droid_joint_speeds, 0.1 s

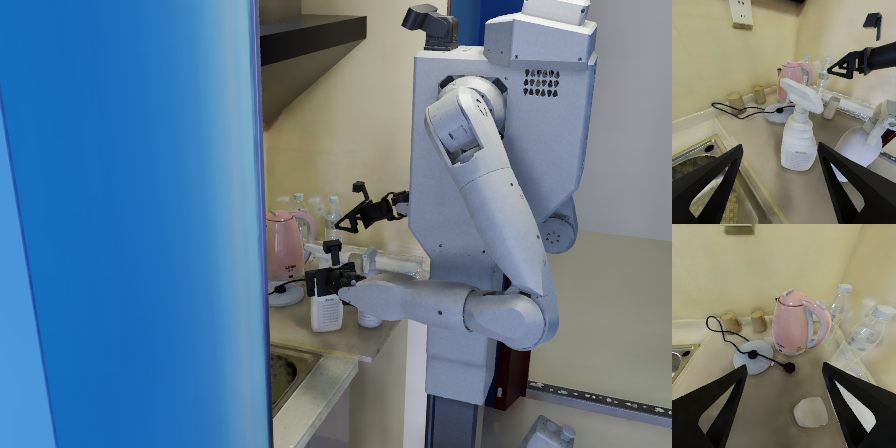R joints 32 -5 -3 125 -7 -26 -3, 440 -257 236, 92 -3 -38, -3 -100 -1, 89. L joints -34 21 -8 -120 7 3 28, 362 93 210, 68 -70 -22, -71 -70 1, 89. Camera -316 1677 984, 35 -87 -34, -93 -38 0

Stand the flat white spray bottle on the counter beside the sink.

[0.02, 0.02, -0.01, 0.02, -0.05, 0.02, 0.02, 0.01, 0.03, 0.03, -0.04, 0.03, 0.01, -0.05, 0.09, 0.01]
